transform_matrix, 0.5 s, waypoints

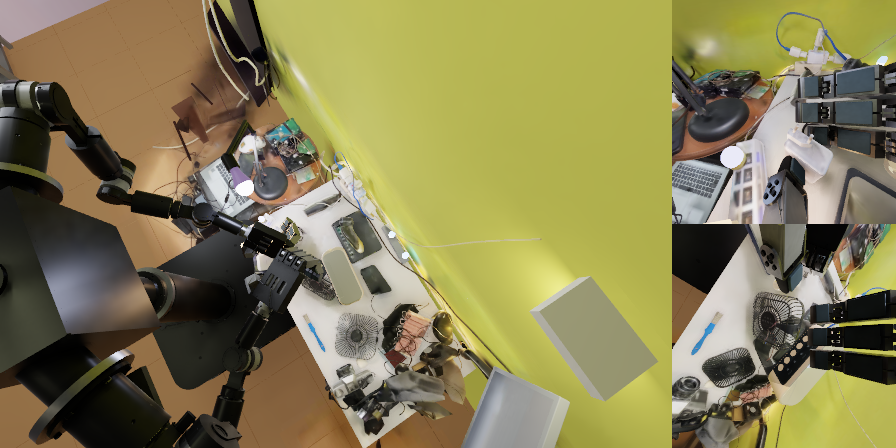R 336 -163 231, 20 -23 -95, -96 14 -24, 40, tips -111 -65 131, -108 -110 130, -83 -129 131, -61 -148 125. L 352 37 45, 42 61 -67, 87 -48 11, 18, tips -113 69 128, -104 106 126, -67 108 121, -46 128 115. Camera 393 -329 1278, 13 22 -97, 85 -52 0
right matrix: -0.188 -0.961 0.203 0.336 -0.964 0.141 -0.227 -0.163 0.189 -0.238 -0.953 0.231; gripper: 0.040; thumb: -0.111 -0.065 0.131; index: -0.108 -0.110 0.130; middle: -0.083 -0.129 0.131; ring: -0.061 -0.148 0.125
left matrix: 0.251 0.872 0.420 0.352 0.631 -0.477 0.612 0.037 0.734 0.111 -0.669 0.045; gripper: 0.018; thumb: -0.113 0.069 0.128; index: -0.104 0.106 0.126; middle: -0.067 0.108 0.121; ring: -0.046 0.128 0.115

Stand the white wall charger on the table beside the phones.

right matrix: -0.188 -0.961 0.203 0.336 -0.964 0.140 -0.227 -0.163 0.189 -0.238 -0.953 0.231; gripper: 0.039; thumb: -0.110 -0.065 0.131; index: -0.107 -0.110 0.130; middle: -0.083 -0.128 0.131
left matrix: 0.248 0.872 0.421 0.354 0.641 -0.474 0.604 0.036 0.727 0.120 -0.676 0.042; gripper: 0.025; thumb: -0.112 0.068 0.129; index: -0.103 0.106 0.130; middle: -0.073 0.116 0.125; ring: -0.051 0.136 0.119
